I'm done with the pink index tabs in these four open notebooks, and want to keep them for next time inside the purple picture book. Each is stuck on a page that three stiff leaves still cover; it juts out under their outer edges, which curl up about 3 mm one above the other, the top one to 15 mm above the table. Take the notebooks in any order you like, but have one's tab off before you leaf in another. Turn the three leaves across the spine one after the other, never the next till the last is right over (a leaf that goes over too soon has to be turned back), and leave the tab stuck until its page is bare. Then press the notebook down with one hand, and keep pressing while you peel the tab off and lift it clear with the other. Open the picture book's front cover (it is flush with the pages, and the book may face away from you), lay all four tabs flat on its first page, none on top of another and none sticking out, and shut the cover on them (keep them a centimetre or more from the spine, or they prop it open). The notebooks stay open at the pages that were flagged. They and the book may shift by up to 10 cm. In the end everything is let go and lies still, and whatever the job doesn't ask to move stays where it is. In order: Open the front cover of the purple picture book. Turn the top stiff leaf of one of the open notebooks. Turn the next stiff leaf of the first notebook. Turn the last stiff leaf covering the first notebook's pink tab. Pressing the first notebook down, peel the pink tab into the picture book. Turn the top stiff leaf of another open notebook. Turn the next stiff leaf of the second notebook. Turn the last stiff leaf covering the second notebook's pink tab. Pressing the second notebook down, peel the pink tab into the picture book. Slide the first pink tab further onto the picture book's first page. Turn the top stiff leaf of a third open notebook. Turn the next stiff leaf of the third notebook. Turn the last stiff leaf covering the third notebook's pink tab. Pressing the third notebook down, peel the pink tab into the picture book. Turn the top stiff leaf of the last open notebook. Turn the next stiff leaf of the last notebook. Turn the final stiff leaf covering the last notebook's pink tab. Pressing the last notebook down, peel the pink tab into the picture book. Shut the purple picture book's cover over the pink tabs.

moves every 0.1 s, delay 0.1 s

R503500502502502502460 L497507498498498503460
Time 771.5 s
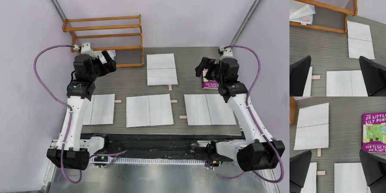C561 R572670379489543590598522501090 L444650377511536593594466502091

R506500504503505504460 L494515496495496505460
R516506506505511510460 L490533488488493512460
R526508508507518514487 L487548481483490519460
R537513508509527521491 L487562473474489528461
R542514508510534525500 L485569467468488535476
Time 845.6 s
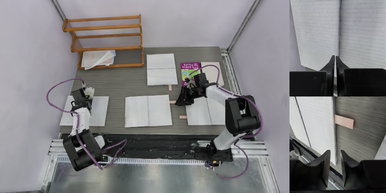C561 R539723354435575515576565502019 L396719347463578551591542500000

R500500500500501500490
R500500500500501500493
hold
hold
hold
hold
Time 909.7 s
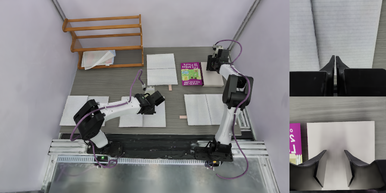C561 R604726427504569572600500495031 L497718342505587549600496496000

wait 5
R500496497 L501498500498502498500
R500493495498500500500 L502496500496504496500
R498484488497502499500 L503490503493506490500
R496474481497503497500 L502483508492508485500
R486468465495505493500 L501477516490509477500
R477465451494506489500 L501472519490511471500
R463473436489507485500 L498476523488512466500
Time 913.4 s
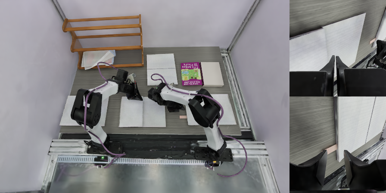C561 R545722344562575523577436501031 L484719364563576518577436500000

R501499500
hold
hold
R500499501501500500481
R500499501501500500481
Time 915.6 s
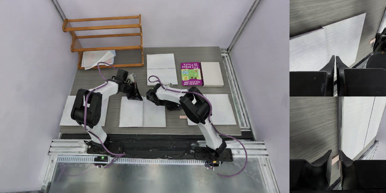C561 R546728349570567525569428501012 L484719364563576518577436500000

R509518500
R509515501
R509514500
R510514499499500497500
R510513500499500497500
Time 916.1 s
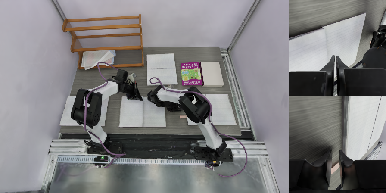C561 R547732349569568525570428500012 L484719364563576518577437500000

R510514499
R511513500
R511512500499500499500
R512511500
R514509500500501501500
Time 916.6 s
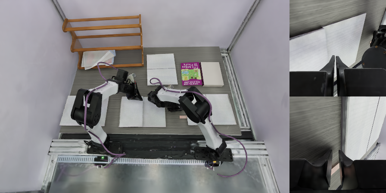C561 R548732350570566527568427502011 L484719364562576518577437500000

R515508500
R515508499500503502500
R514506499500503502500
R512504499500503503500
R512500497499502502500
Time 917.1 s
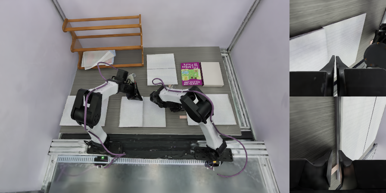C561 R552732350572565527566425502011 L484719364562576518577437500000

R513497496498502501500
R513493494498502500500
R513488493498502500500
R512481495499502499500
R511474498501503498500
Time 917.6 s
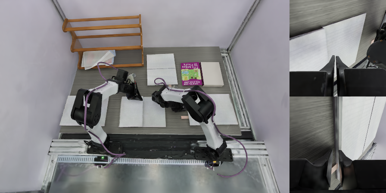C561 R555731349572564525566425502011 L484719364562576518577437500000

R512472496500502492500
R512471495500500486500
R511475498501500484500
R512482500500500482500
R509491499499500486500
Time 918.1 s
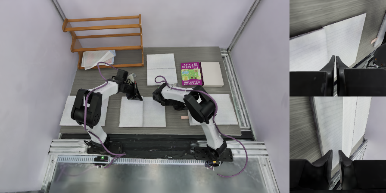C561 R558723349578558524559419500011 L484719364562576518577437500000

R507495498499500490500
R505495497500500494500
R503495498500499496500
R502497499
R501498499
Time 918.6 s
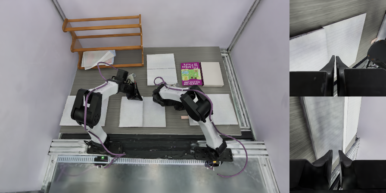C561 R559722349583551523552414501011 L484719364562576518577437500000

R501498499
hold
hold
hold
hold
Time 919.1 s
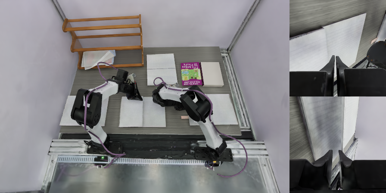C561 R560721349584549524550413502011 L484719364562576518577437500000

hold
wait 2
R504498502500499500509
R509494504500497500509
R522484505499496500506
R535475505499496499500
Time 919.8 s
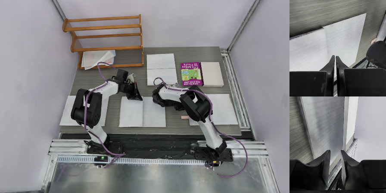C561 R560721349584548525549413503019 L484719364562576518577437500000

R545465507500496501500
R551460511502497503500
R554466513503496503500
R555474515503495502500
R557487514503496502500
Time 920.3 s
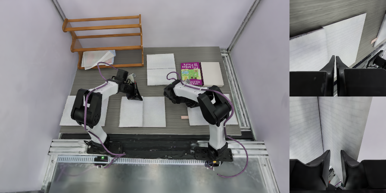C561 R577710349584549525549413505019 L484719364562576518577437500000

R558495514504496501500
R551503506504499502500
R542506500503501502500
R511506494503503505500
R486506488502505507500
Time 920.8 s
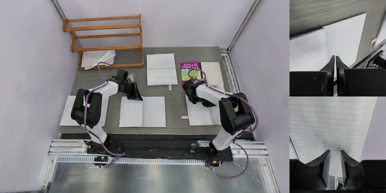C561 R598709348584550522551414505019 L484719364562576518577437500000

R457505487503505512500
R437507486502505516500
R425512489502505520500
R422517488502506521500
R423522488500506521500
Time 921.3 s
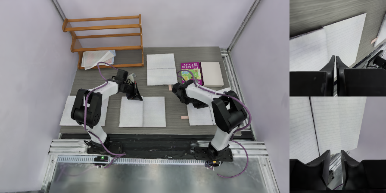C561 R580710347577558525559420503019 L484719364562576518577437500000

R423526489500505520500
R429527492499504518500
R435527494499503516500
R452521496499503512500
R467515497499502509500
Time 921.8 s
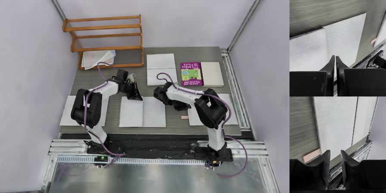C561 R554718346566570526572431503019 L484719364562576518577437500000

R482509497499502507500
R490505497499502506500
R493503498499502505500
R493503498499502505500
R494503499499502505500
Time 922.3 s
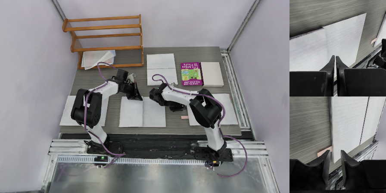C561 R549720345565572526574433503019 L484719364562576518577437500000

R494503499499502505500
R494503499499502504500
R495502500500501503500
R497501501
R499501501
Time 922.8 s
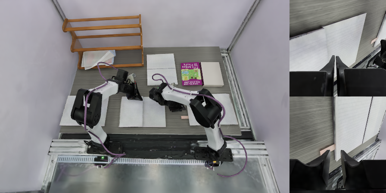C561 R547721345563574524576435503019 L484719364562576518577437500000

hold
hold
hold
hold
hold
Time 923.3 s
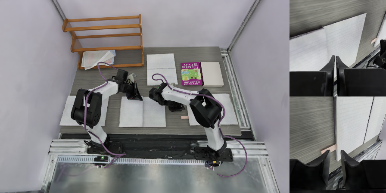C561 R547721345562575524577436502019 L484719364562576518577437500000

hold
R501500500500500500490
R501500500500500500490
R501500500500500500492
hold
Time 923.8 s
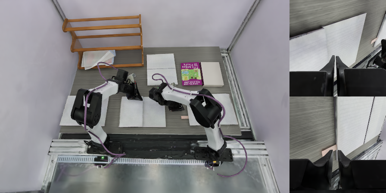C561 R547721345562575525577436502008 L484719364562576518577437500000

hold
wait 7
R506500504501501495500
R511500508502501491500
R511508514503502487500
R511516520503502484500
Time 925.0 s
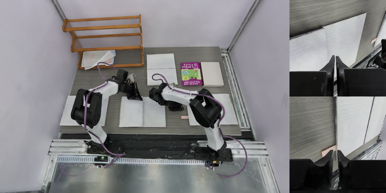C561 R547722345563574525576435502007 L484719364562576518577437500000

R509525518502501488500
R508529513502500494500
R507522507502499497500
R507517504502499498500
R506513504501498497500
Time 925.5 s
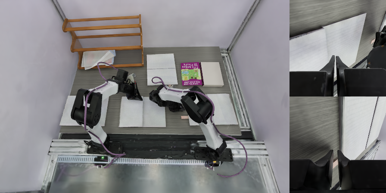C561 R550731348570568523570428500007 L484719364562576518577437500000

R506511504500498496500
R507510504500498496500
R507510503500498496500
R508511503500499496500
R508513503500499496500
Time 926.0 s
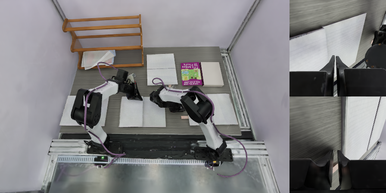C561 R551732348570567524569428501007 L484719364562576518577437500000

R508512503
R508512503500500498500
R509510503501500499500
R510509504
R512508503
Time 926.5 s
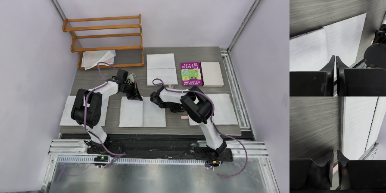C561 R553732349571565526567426502006 L484719364562576518577437500000

R512507503
R511505502501502502500
R509503502501502502500
R509500500499502501500
R509496499
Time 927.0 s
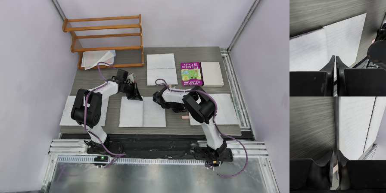C561 R556732349572564526566425502006 L484719364562576518577437500000

R510492497498502499500
R511488495497501498500
R509480498499501498500
R508473500501502497500
R509469498500501490500
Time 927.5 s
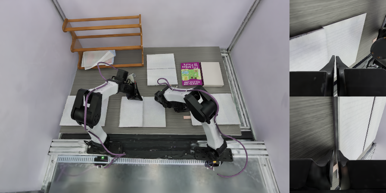C561 R559731348573564524566425501006 L484719364562576518577437500000

R510468496499500484500
R509472499500499481500
R510479502499499480500
R508487502499498484500
R504490502500498488500
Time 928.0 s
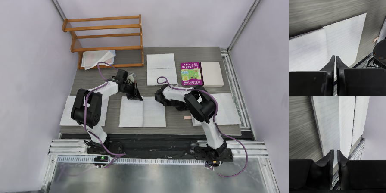C561 R562724348581555521556417500006 L484719364562576518577437500000

R502490502501498493500
R500490503501497494500
R499493503501497495500
R498493503500497496500
R498495503500498497500
